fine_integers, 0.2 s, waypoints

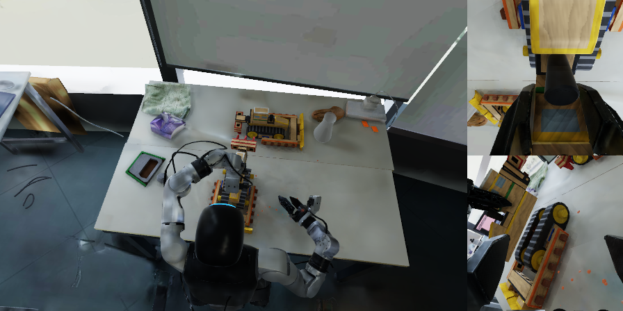R 260 -210 113, 78 61 -16, 31 -59 -74, 81. L 346 -28 146, 31 -13 -94, 14 99 -9, 31. Camera -153 -39 1107, 51 3 -86, 7 -100 0
25966,-20959,11281,-18804,1782,-11602,8103,34595,-2799,14644,1803,28064,-1626,3139

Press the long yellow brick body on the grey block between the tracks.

25873,-20968,11325,-18703,1815,-11672,8208,34430,-1980,13649,1831,28659,-495,0
